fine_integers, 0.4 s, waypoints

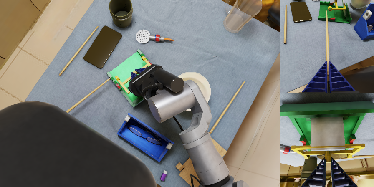R 341 70 74, 18 49 -85, -94 35 0, 13. L 76 212 59, 72 -35 -60, -33 -93 15, 7. Camera 167 -56 904, 14 9 -99, 52 -85 0
34072,6986,7357,-15116,21793,4309,1289,7575,21205,5879,25617,-3363,12183,651

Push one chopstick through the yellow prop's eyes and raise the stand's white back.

34056,6988,7345,-15131,21796,4330,0,7524,20225,6008,25417,-3575,12087,0
